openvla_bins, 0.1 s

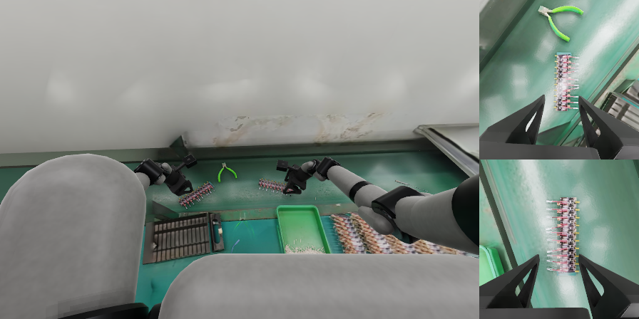R 205 116 844, -44 54 71, 26 -68 68, 67. L -216 107 785, 34 41 85, 64 56 -53, 59. Base. Camera 712, 1 -70 -72

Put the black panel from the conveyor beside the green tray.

129 127 129 129 128 128 192 128 128 128 128 128 128 170 128 128 128
